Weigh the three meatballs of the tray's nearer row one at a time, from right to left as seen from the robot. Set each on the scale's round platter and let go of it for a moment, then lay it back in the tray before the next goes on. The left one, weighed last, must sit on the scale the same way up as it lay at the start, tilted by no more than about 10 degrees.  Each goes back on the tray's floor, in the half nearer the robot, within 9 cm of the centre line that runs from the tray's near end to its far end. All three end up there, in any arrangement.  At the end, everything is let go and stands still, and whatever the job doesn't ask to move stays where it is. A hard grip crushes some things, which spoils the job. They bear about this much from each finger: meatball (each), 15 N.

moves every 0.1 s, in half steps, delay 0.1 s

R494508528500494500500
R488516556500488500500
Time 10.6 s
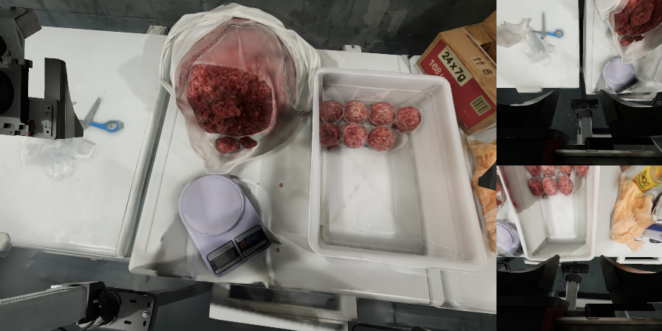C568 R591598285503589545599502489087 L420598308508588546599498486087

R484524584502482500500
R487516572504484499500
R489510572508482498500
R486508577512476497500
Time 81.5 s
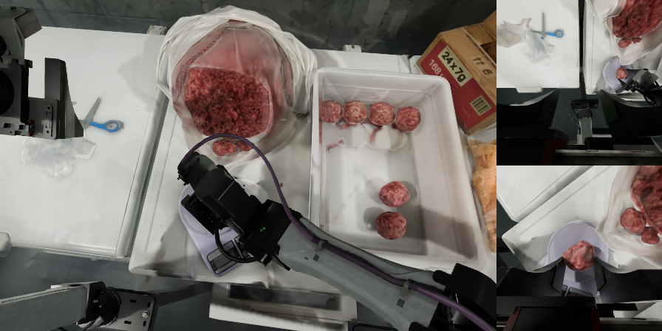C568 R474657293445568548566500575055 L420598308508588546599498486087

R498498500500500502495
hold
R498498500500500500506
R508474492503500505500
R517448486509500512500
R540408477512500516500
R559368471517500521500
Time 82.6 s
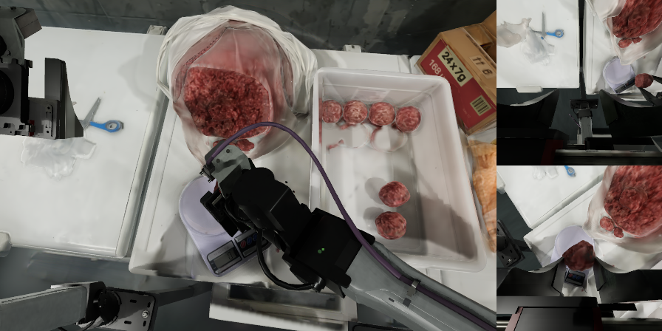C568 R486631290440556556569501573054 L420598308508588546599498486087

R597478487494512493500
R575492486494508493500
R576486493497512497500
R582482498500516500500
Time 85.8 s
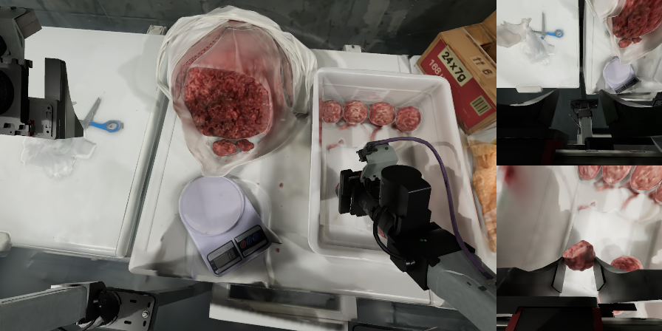C568 R554659302487565575599500517054 L420598308508588546599498486087

R503508503502502502500
R502508502500502502500
R502508502
R504508499500502502500
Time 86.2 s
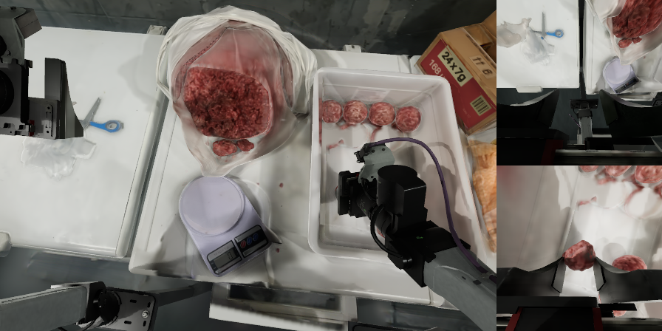C568 R554662302488567573599499517054 L420598308508588546599498486087

R504510499498502502500
R504508499
R502504502
hold
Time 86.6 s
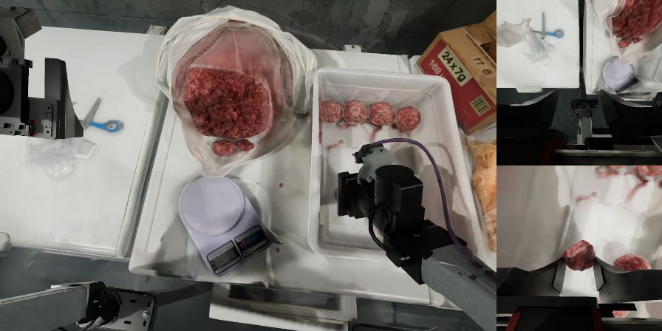C568 R554664301488569571599499517054 L420598308508588546599498486087

R500496502
R500496502
R500496502
R500496502
R500496502
hold
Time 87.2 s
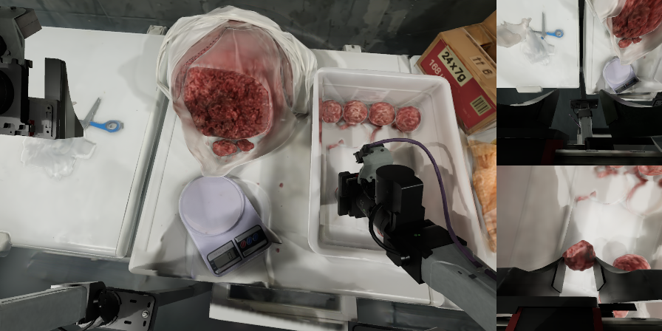C568 R555664302489569571599499516054 L420598308508588546599498486087

hold
hold
R498496500
R498494500
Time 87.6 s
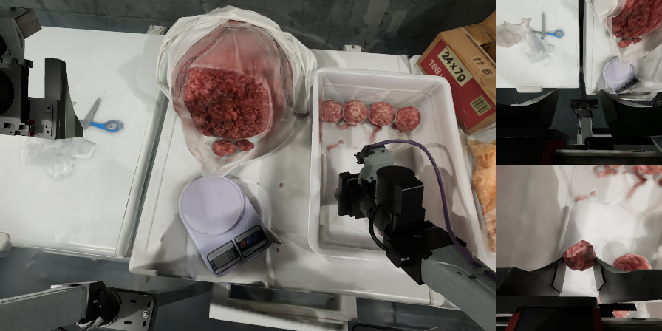C568 R555664302489569572599500515054 L420598308508588546599498486087

R498494500
R498496500
hold
hold
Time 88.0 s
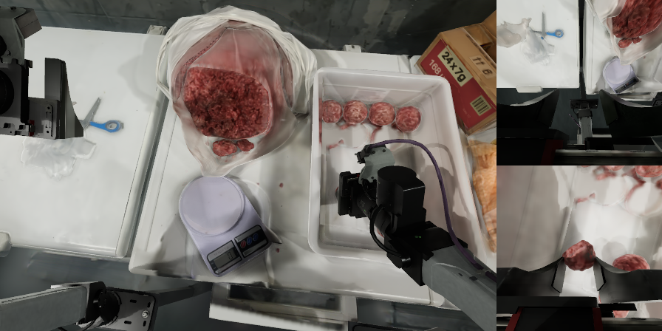C568 R555663302489568573599500515054 L420598308508588546599498486087

R500508498
R500516498
R500516500500500498525
R498512500500500498525
R498510502498500498516
R502516498
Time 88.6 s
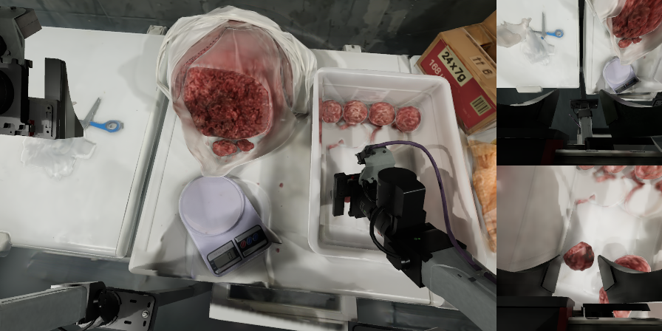C568 R555663302488566574599500516078 L420598308508588546599498486087

R503518495493500497500
R501518494493500497500
R502492489502500500500
R501464487513500501500
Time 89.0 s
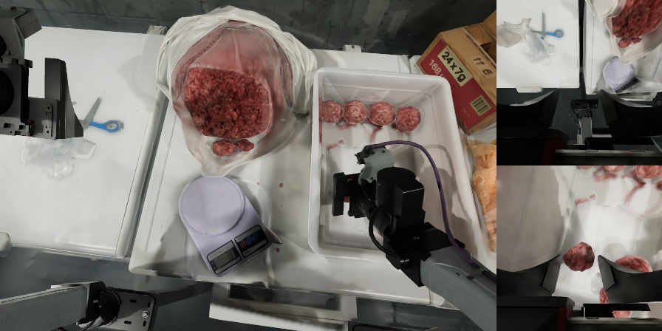C568 R555664302488567574599500516078 L420598308508588546599498486087

R504424481521500503500
R505392476528500506500
R506382470519500504500
R507392459
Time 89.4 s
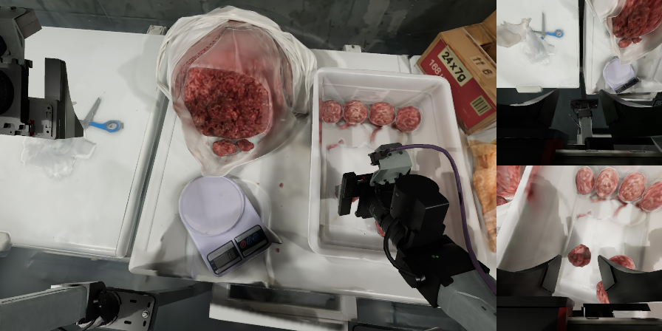C568 R555650301486554583599502516078 L420598308508588546599498486087

R507398457489500496500
R505390458487500497500
R506390454487500495500
R509398447485500495500
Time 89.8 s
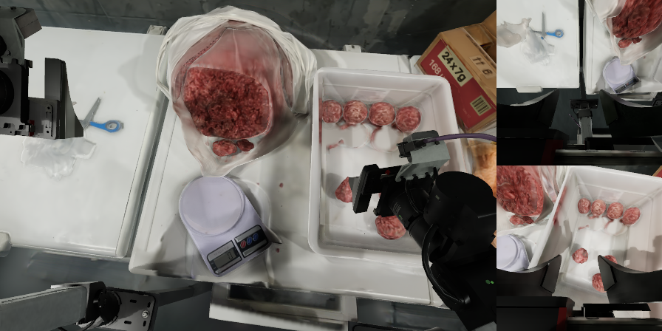C568 R555629299485549586599502516078 L420598308508588546599498486087

R510442453484502493500
R510480461485502495500
R509512467484502493500
R509510477489502494500
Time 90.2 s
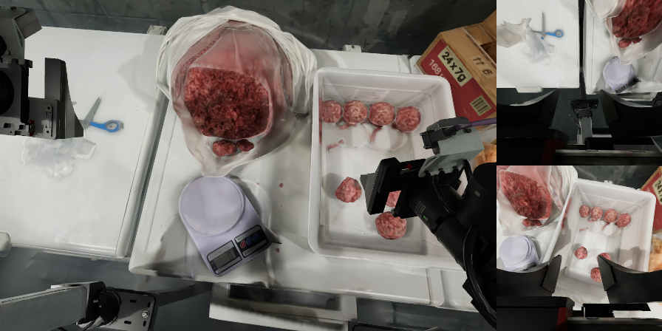C568 R555618295484552584599502517078 L420598308508588546599498486087

R507502484493502497500
R506496489
R505492493
R503488497
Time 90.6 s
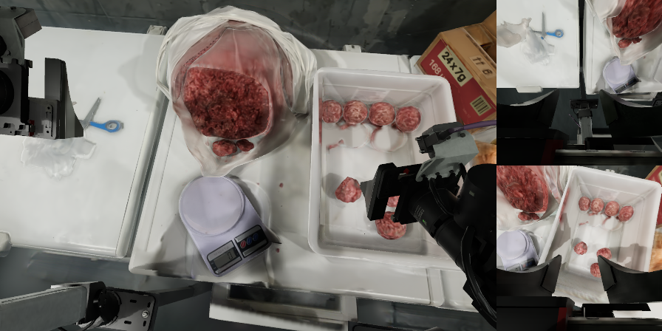C568 R556620293485556582599502517078 L420598308508588546599498486087

R502490498
R502494500
R500496500
hold
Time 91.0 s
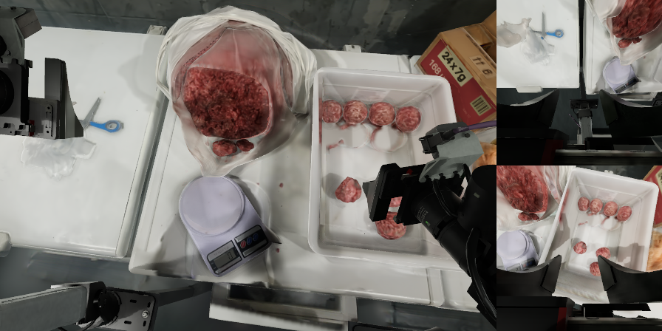C568 R556619292486556582599501516078 L420598308508588546599498486087

hold
hold
hold
hold
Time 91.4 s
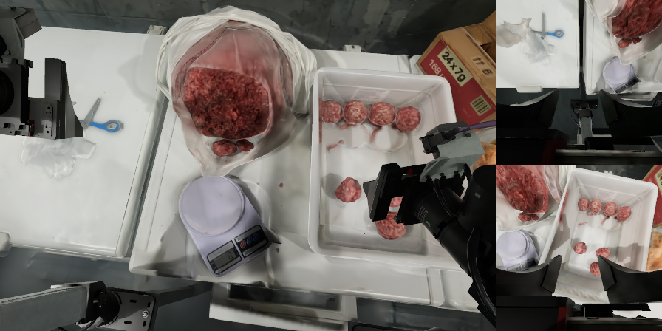C568 R556618293486555582599501516078 L420598308508588546599498486087

hold
hold
hold
hold
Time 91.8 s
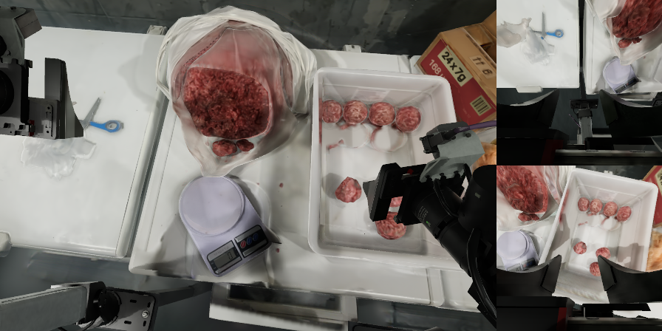C568 R556618293486555582599501516078 L420598308508588546599498486087

hold
hold
hold
hold
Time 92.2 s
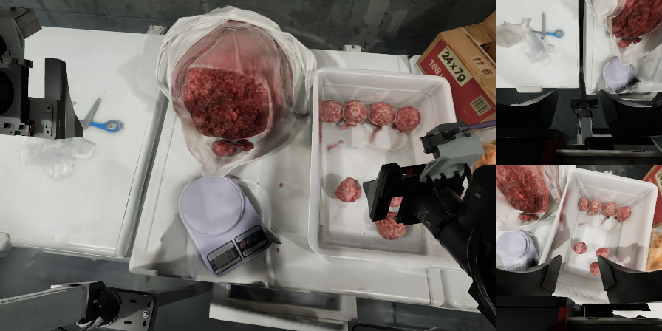C568 R556618293486555582599501516078 L420598308508588546599498486087

done
